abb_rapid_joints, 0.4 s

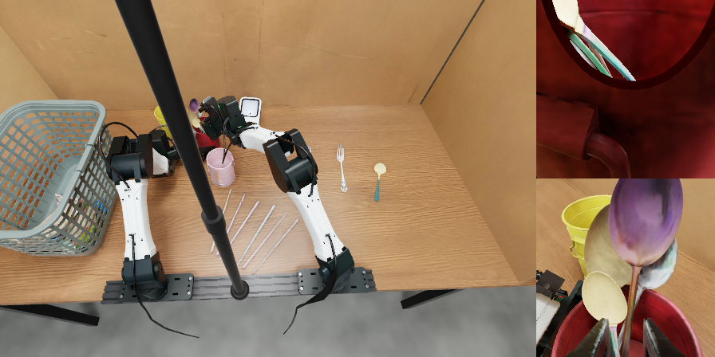R joints 32 140 107 8 -18 -7, 548 146 126, 58 71 -40, 77 -64 -2, 20. L joints 5 145 76 52 59 16, 541 156 31, 57 -81 -15, -82 -58 2, 89. Camera -181 -49 852, 55 -3 -84, -4 -100 1
T_ROB_R: MoveAbsJ [32.0,140.0,107.3,8.2,-17.6,-7.4], vmax, fine, tool0;
T_ROB_R: g_MoveTo 20.4;
T_ROB_L: MoveAbsJ [5.1,145.4,75.6,52.4,59.2,15.6], vmax, fine, tool0;
T_ROB_L: g_MoveTo 89.3;

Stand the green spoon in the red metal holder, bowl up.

T_ROB_R: MoveAbsJ [30.4,128.0,99.5,-1.2,-17.0,-8.1], vmax, fine, tool0;
T_ROB_R: g_MoveTo 19.7;
T_ROB_L: g_MoveTo 84.0;
